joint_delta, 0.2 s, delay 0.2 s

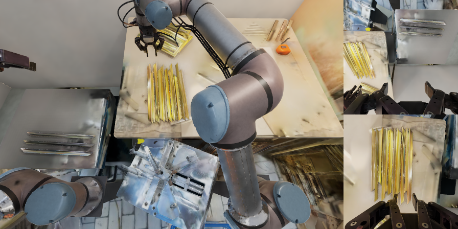R joints 117 -42 42 -89 -90 22, 660 101 197, 0 0 -100, -9 100 0, 39. L joints 73 -126 112 -101 -82 -15, 369 447 423, 46 0 -89, -1 100 0, 88. Camera 72 9 764, 40 -2 -92, -1 -100 1

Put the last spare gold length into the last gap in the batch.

done
